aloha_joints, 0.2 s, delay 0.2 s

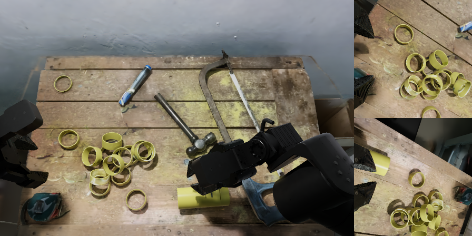R joints -17 -40 44 -133 25 42 79, 295 -30 101, -6 52 -85, 95 30 11, 19. L joints -80 81 -90 -128 43 62 -36, 359 317 111, 10 -20 -98, -90 -44 0, 65. Camera 173 16 823, 36 -3 -93, -7 -100 0
[-1.400, 1.416, -1.579, -2.228, 0.758, 1.084, -0.621, 0.68, -0.305, -0.692, 0.764, -2.326, 0.430, 0.738, 1.374, 0.20]

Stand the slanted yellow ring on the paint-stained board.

[-1.401, 1.416, -1.579, -2.228, 0.758, 1.084, -0.621, 0.70, -0.627, -0.417, 1.089, -2.001, 0.503, 0.546, 1.566, 0.19]
